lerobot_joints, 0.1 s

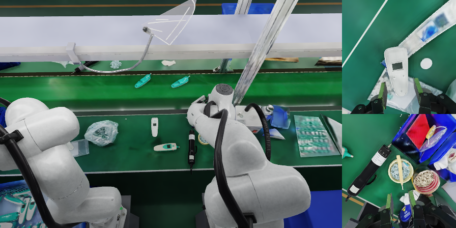R joints -32 -24 42 -156 24 136 -50, 378 -237 160, 0 1 -100, 67 -75 -1, 32. L joints 4 14 31 -142 -15 153 3, 377 575 51, 0 0 -100, 73 -68 0, 52. Camera -97 -8 1145, 50 -3 -87, -3 -100 1
{"right_j1.pos": -31.9, "right_j2.pos": -24.2, "right_j3.pos": 42.4, "right_j4.pos": -156.2, "right_j5.pos": 23.9, "right_j6.pos": 135.6, "right_j7.pos": -50.3, "right_grip.pos": 36, "left_j1.pos": 4.5, "left_j2.pos": 13.5, "left_j3.pos": 30.8, "left_j4.pos": -142.3, "left_j5.pos": -15.5, "left_j6.pos": 153.3, "left_j7.pos": 2.8, "left_grip.pos": 59}

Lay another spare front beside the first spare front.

{"right_j1.pos": -31.9, "right_j2.pos": -24.2, "right_j3.pos": 42.4, "right_j4.pos": -156.2, "right_j5.pos": 23.9, "right_j6.pos": 135.6, "right_j7.pos": -50.3, "right_grip.pos": 37, "left_j1.pos": 5.8, "left_j2.pos": 15.7, "left_j3.pos": 28.9, "left_j4.pos": -142.3, "left_j5.pos": -18.5, "left_j6.pos": 155.5, "left_j7.pos": 5.1, "left_grip.pos": 59}
